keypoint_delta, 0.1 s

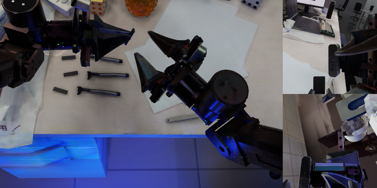R 32 466 336, -69 -8 72, -40 87 -29, 54. L -10 471 364, 100 4 9, 10 -25 -96, 10. Camera 697, 4 89 44, 100 -5 0

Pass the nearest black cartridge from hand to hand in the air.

R492499504504502501506494506 L499495501499499515500494496
